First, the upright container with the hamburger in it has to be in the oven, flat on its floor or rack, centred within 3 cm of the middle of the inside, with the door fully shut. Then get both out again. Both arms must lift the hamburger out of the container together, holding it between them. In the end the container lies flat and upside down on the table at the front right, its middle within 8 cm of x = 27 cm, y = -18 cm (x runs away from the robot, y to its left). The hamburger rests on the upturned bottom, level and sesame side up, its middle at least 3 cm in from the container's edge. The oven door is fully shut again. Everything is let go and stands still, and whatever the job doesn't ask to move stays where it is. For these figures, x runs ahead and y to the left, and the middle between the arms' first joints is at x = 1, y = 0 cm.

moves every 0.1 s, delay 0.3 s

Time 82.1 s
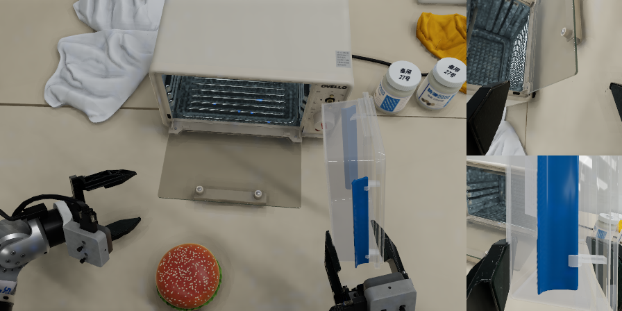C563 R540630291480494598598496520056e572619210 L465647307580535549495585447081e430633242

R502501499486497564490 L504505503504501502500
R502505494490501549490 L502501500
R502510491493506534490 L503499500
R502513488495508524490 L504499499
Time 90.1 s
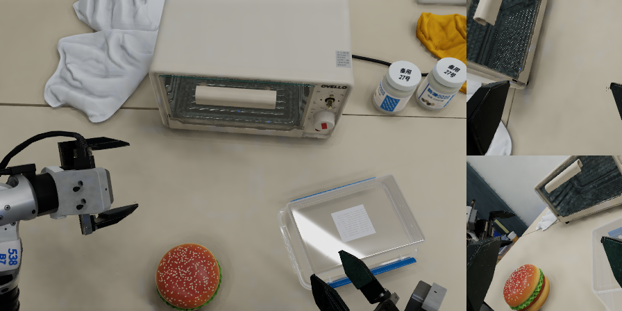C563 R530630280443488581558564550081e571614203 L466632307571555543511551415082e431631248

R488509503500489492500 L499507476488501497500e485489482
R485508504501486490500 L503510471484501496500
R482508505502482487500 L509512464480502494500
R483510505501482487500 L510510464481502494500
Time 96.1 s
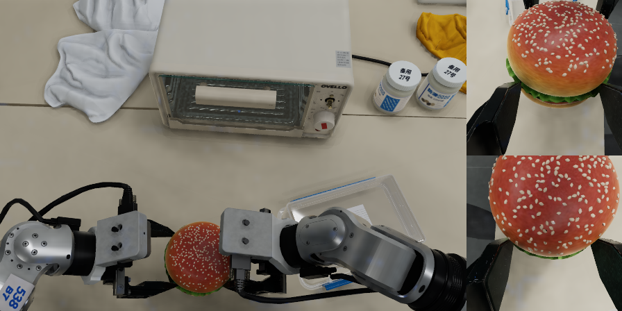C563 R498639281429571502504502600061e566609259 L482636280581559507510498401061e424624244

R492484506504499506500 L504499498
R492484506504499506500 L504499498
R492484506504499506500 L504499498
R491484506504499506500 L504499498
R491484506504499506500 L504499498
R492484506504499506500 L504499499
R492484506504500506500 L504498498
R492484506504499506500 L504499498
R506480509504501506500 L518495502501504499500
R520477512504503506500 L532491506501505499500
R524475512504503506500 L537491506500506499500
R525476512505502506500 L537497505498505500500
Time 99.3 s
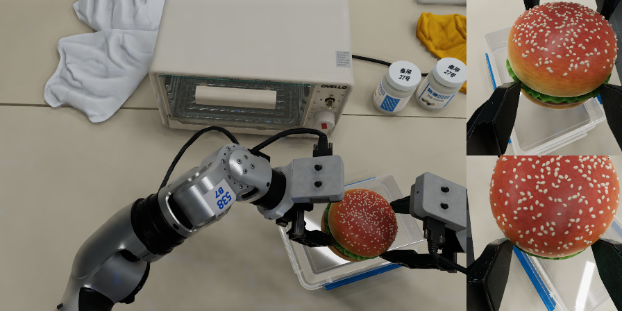C563 R551636291430569516527505596061e578598237 L536633293580559487487495401062e467616275

R505485509507500503500 L515496500503503500500
R503485509507499503500 L513496499503503499500
R500485508507499503500 L510496498503503499500
R498485508506499503500 L508495497503502499500
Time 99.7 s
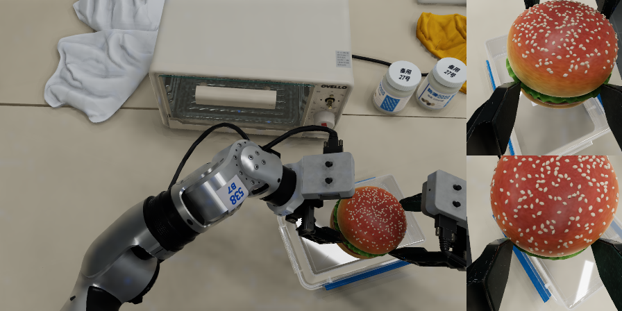C563 R555636291430569517528505596061e577599237 L539633294580559486486495401062e470615275

R497485507506499503500 L507495497503502500500
R497485507506499503500 L507495497504502499500
R497485507506499503500 L507495497504502499500
R497485507506499503500 L507495497504502499500
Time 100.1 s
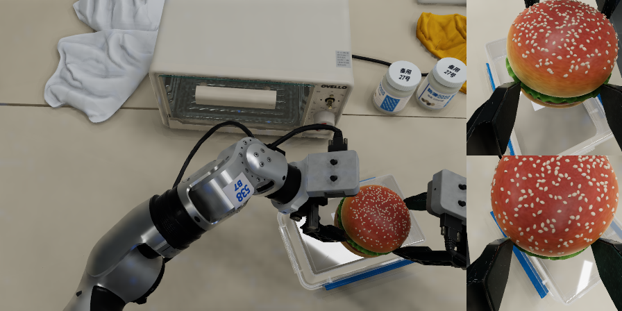C563 R555636292430569518528504596061e577599238 L539633295580558485486494401062e471614275

R497485507506499503500 L507495497504502499500
R497485507506499503500 L507495496504502499500
R497485507506499503500 L507495496504502499500
R496487506505499503500 L507495496503503499500
R496488506505499503500 L507495496503503499500
R496488506505499503500 L507495496503503499500
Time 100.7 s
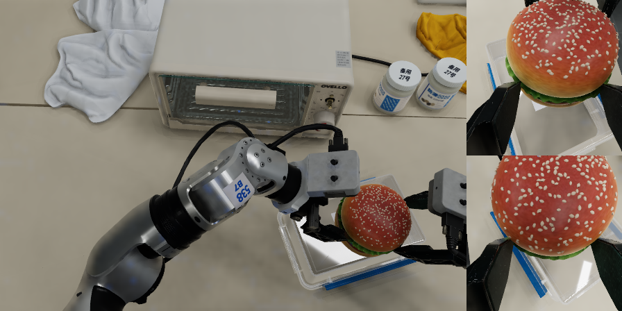C563 R555635292430569518528504596061e577599238 L539633295580559486486495401062e471614275

R497488506505499502500 L507495496503502499500
R497488506505500502500 L507495496503503499500
R497489505505500502500 L507495496503503499500
R497489505505500502500 L507495496503503499500
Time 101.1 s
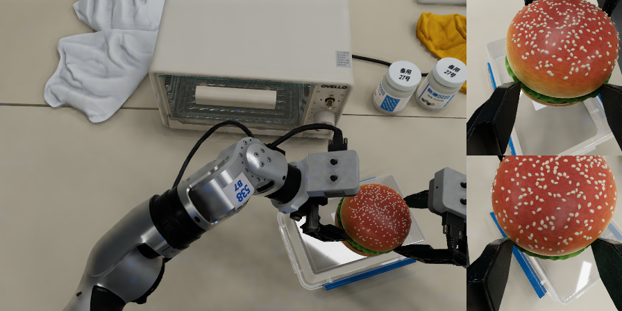C563 R555635292429569518528504596061e577599238 L539633295580559486486495401062e471614275

R497488505505499503500 L508494496503502499500
R497489505505499503500 L508494496503502499500
R497489505505499502500 L508494496503502499500
R497489506505500502500 L508494496504503499500
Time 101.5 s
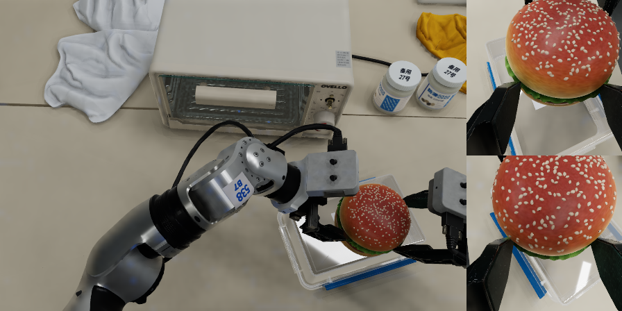C563 R555635292430569518528503596061e577599238 L539633295580559485486495401062e471614275

R497489506504500502500 L508494496504503499500
R497489505504500502500 L508494496504503499500
R497489505504499502500 L508494496504503499500
R497489505504499502500 L508493495504503498500
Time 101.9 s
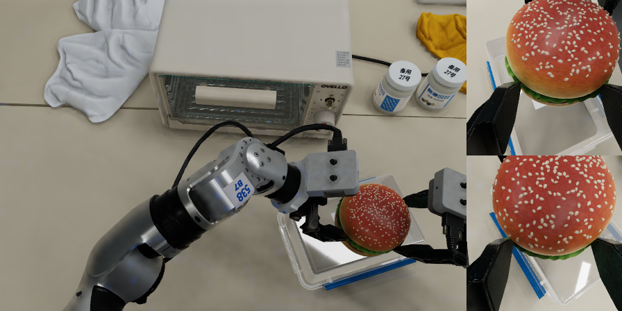C563 R555635292429568518528503596061e577599238 L539634295579559486486494401062e471614275

R498489505504499502500 L508493495504503498500
R498491504504500503500 L508493495504503498500
R498491504504500502500 L508493495503503499500
R497491504504500502500 L508493495503503499500
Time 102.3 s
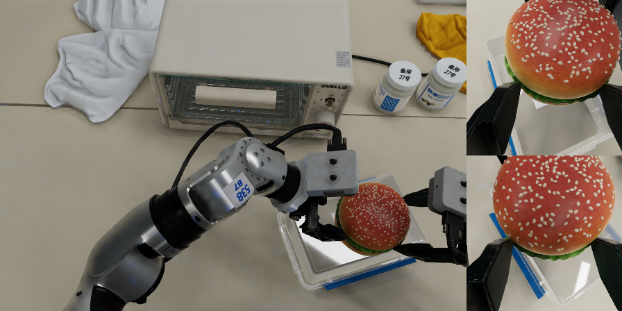C563 R555634292429568518528503596061e577599238 L539634295579559486486495401062e471614275

R497491505504500502500 L508493495503503498500
R498491505504500502500 L508493495503503498500
R498491505504500502500 L509493496504503498500
R494494509504500502500 L505497500504503498500
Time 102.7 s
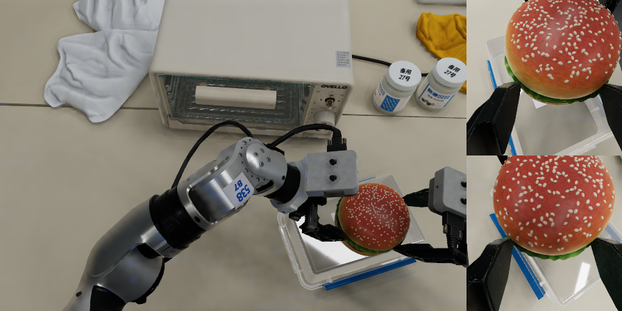C563 R555635292429568519528503596061e577599238 L539634295579559486486495401062e471614275

R491497513504500502500 L502499504504503498500
R491498513503500502500 L502500504503503498500
R493499511503500502500 L503500501503503499500
R494499509503499502500 L504500500503503499500
R494498509503499502500 L504500500504503499500
